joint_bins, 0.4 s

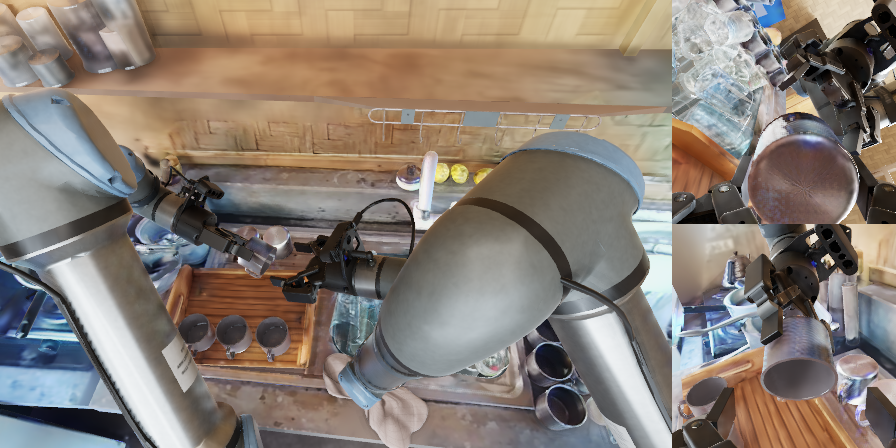R joints -41 -138 -121 59 114 1, 442 179 191, 25 92 -31, 94 -31 -16, 87. L joints -58 -130 -96 -120 53 110, 462 244 178, -33 -92 -20, -53 1 85, 66. Camera 70 1 870, 57 10 -82, 11 -99 -5

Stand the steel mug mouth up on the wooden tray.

139 110 159 122 116 134 255 128 128 128 128 128 128 105
